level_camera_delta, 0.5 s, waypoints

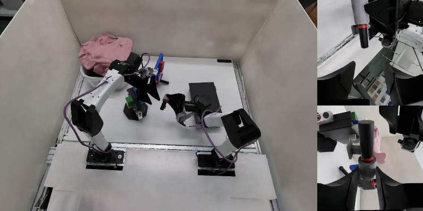R 69 795 483, -99 -1 15, 4 -97 22, 32. L -7 724 435, 74 66 -13, 65 -75 -8, 59. Camera 988, 2 87 48, 100 -2 0

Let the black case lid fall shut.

R500501500500500500483 L506512512491510513501
